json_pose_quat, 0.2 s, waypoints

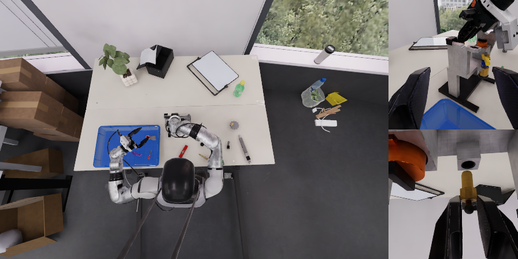R 381 60 167, 66 8 -75, -8 100 3, 14. L 259 215 196, 69 -72 -5, -73 -69 -2, 60. Camera 19 -43 1053, 30 0 -95, 3 -100 1
{"right": {"position": [0.381, 0.060, 0.167], "rotation": [0.351, -0.033, 0.935, 0.029], "gripper": 0.014}, "left": {"position": [0.259, 0.215, 0.196], "rotation": [0.267, 0.664, -0.292, 0.634], "gripper": 0.060}}

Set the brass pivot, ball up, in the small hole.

{"right": {"position": [0.379, 0.061, 0.163], "rotation": [0.347, -0.041, 0.936, 0.024], "gripper": 0.001}, "left": {"rotation": [0.271, 0.664, -0.290, 0.634]}}
